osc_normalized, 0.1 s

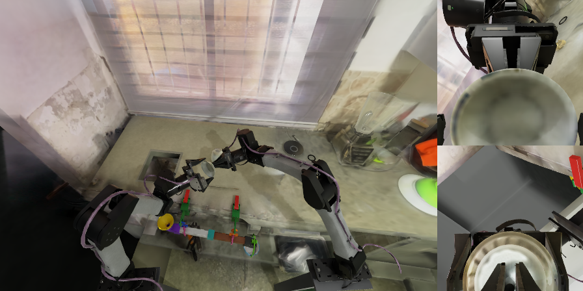R 392 68 177, -20 94 -26, -56 -33 -76, 7. L 363 98 188, 52 -86 -2, -56 -32 -76, 89. Camera -79 64 875, 64 -3 -77, -4 -100 0

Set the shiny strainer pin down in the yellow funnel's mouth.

[0.000, 0.000, 0.000, 0.000, 0.000, 0.000, 1.00, 0.000, 0.000, 0.000, 0.004, 0.001, 0.002, -0.95]
